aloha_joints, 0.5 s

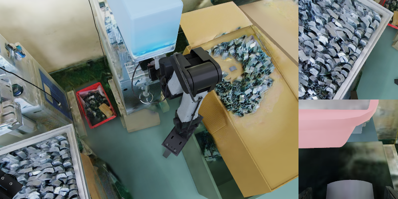R joints -33 97 12 56 -1 0, 291 -414 22, 74 -47 -48, -53 -85 1, 58. L joints 12 77 97 -85 5 11, 270 272 296, 44 0 -90, 1 -100 0, 98. Camera 0 22 808, 23 -32 -92, -79 -61 1
[0.212, 1.348, 1.700, -1.480, 0.093, 0.184, 1.00, -0.574, 1.690, 0.205, 0.984, -0.010, -0.009, 0.59]

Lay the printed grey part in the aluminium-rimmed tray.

[0.212, 1.348, 1.700, -1.480, 0.093, 0.184, 1.00, -0.576, 1.717, 0.228, 0.986, -0.005, -0.006, 0.59]
